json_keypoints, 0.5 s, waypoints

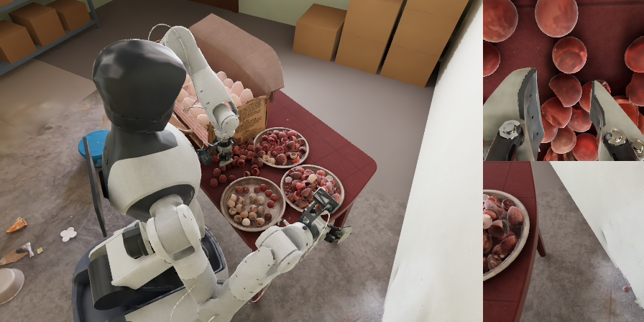R 458 -344 288, 93 25 -27, 26 -97 -3, 126. L 283 181 59, -9 0 -100, -21 98 2, 31. Camera 3 -717 1123, 25 61 -75, 93 -38 0
{"right": {"points": [347.0, -374.5, 320.3, 439.4, -273.4, 289.5, 477.1, -414.6, 285.7]}, "left": {"points": [294.0, 180.3, 178.1, 277.4, 205.6, 59.2, 288.3, 155.7, 58.0]}}

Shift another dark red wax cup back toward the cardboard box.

{"left": {"points": [295.1, 182.6, 134.3, 278.0, 207.8, 15.6, 288.7, 159.2, 14.2]}}
